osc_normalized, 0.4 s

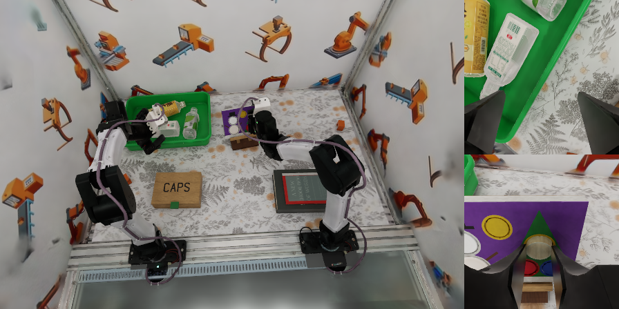R 482 -81 131, 96 14 -25, 14 -99 1, 29. L 407 323 150, 55 -46 -70, -81 -49 -31, 87. Camera -193 27 950, 52 -1 -85, -5 -100 -2

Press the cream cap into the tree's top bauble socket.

[-0.003, -0.010, 0.001, -0.007, -0.012, -0.023, 0.09, 0.000, 0.000, 0.000, 0.000, 0.000, 0.000, -0.83]
